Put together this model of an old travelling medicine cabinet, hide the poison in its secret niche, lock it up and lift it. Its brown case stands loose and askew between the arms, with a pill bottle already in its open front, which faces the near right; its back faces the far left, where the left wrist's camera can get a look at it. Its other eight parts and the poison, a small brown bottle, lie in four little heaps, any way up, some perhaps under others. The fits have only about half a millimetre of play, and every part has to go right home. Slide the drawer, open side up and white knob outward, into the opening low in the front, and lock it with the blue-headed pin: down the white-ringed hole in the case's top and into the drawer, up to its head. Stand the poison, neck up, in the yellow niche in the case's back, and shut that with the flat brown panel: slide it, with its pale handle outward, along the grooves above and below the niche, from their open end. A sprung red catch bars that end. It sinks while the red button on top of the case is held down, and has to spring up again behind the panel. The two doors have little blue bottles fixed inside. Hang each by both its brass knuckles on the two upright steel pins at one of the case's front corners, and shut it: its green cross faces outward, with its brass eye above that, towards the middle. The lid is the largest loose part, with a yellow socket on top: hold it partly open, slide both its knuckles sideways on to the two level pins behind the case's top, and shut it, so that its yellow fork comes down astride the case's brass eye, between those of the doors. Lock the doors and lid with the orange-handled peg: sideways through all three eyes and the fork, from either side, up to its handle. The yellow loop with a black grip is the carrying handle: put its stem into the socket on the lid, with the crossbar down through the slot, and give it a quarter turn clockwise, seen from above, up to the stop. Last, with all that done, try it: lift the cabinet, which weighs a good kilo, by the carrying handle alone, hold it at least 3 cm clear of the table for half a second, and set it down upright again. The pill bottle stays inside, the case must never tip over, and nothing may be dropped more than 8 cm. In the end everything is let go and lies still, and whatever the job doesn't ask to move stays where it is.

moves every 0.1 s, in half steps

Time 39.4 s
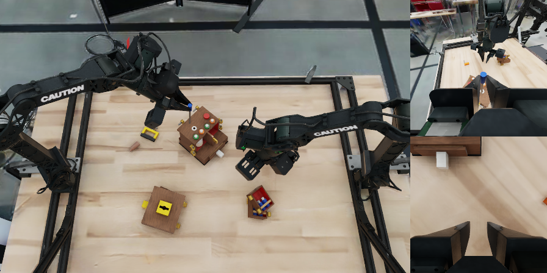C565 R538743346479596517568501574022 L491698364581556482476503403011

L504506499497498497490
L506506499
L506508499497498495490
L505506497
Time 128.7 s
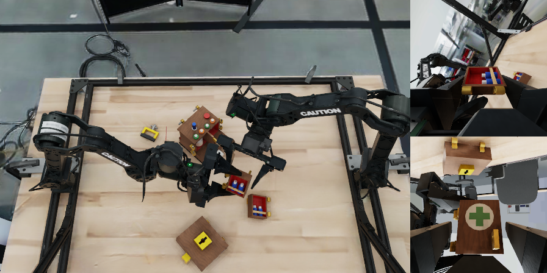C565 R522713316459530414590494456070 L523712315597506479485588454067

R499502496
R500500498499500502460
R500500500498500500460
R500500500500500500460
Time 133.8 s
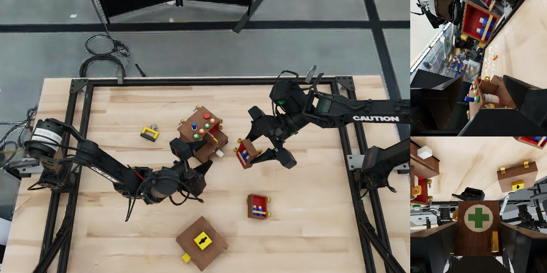C565 R528714337424552461538488408053 L503722343571517568519589458077

R496512526503524493490 L493510522499476502500
R494512528504524493490 L494510520499476502500
R492514529504524493490 L494510520499474502500
R494506520503516495490 L497506513499484502500
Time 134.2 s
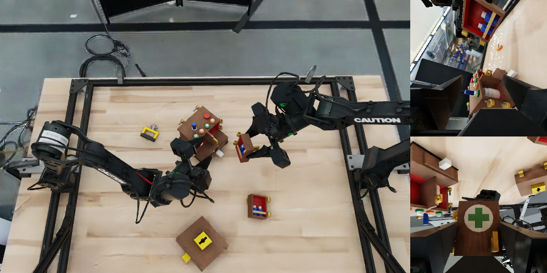C565 R527716342422557475523489403053 L501724347558519579524589461077

R494510518501514496490 L497504513499484502500
R492514520503518493490 L496506517500482502500
R489516525503520493490 L494508518500478502500
R490514521503518495490 L495508515500482502500
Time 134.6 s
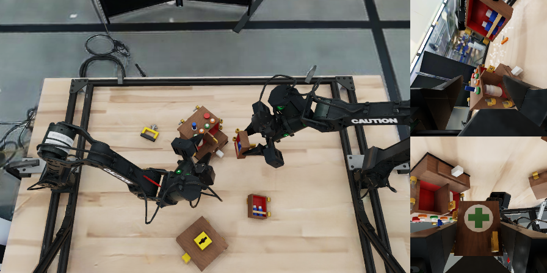C565 R526719345422561485511490401053 L501726350548520586527590465077

R490512521503516495490 L497504513499484502500
R489516521503518495490 L496506511498484500500
R487518524503520495490 L497504513500484502500
R489516523503520495490 L497506513500484500500
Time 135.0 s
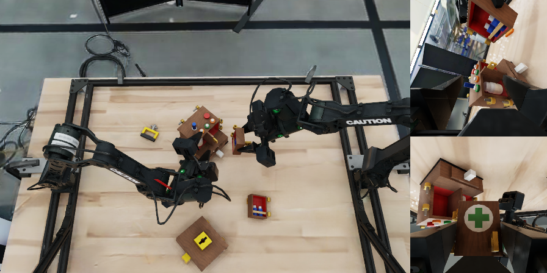C565 R524723350423564496499492400053 L500727353538520590529590467077

R489516521503518495490 L498502509500492500500
R487516522503516495490
R485518524503516495490
R487518522503518493490
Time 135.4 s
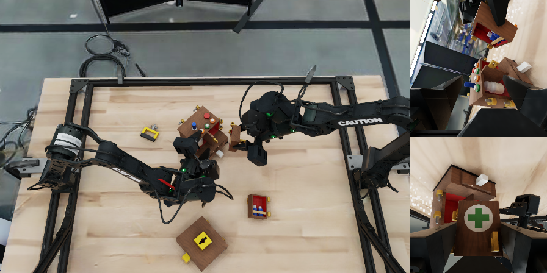C565 R522726354426567506487495401053 L499727354535520591530590468077

R487510515503514497490
R489508515501512498490
R489512515501510498490
R487512515501510498490
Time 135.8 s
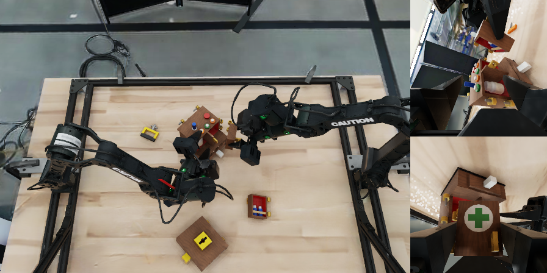C565 R520729356428568513479497402053 L499727354536520591530590468077

R489510515501510498490
R489508513501510498490
R492510510501508498490
R492506510501508498490
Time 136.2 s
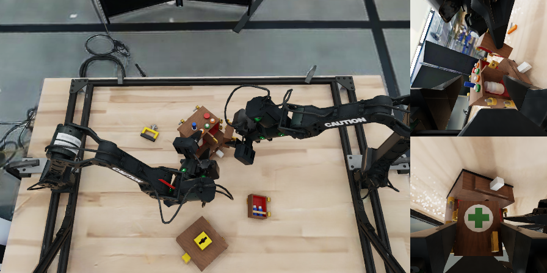C565 R518731358431570518474498404053 L500727354536520591530590468077

R494504508501506498490
R494502508
R494502510
R492502510500504500490
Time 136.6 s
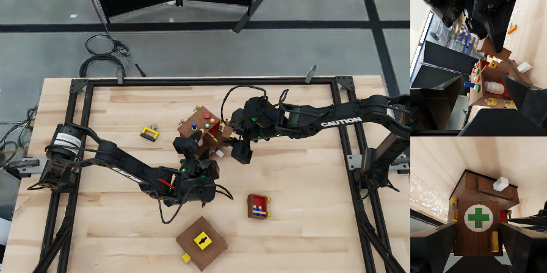C565 R517732360432570520471499404053 L500727354536520591530590468077

R492500508
R493500506
R491500506
R492502508502502500490
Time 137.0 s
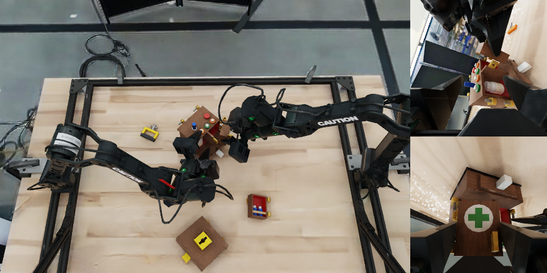C565 R515733361432571521470499405053 L499727354536520591530590468077

R494502508
R494500508500504500490
R492500508
R491500506
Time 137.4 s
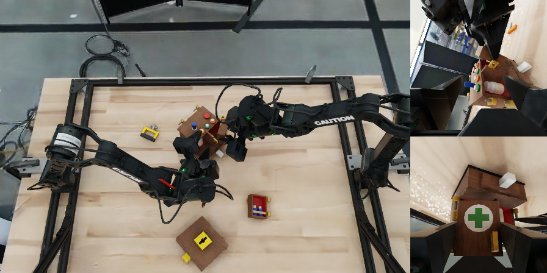C565 R514733362433571522468499405053 L499727354536520591530590468077

R494502508502502500490
R495498505
R497498503
hold
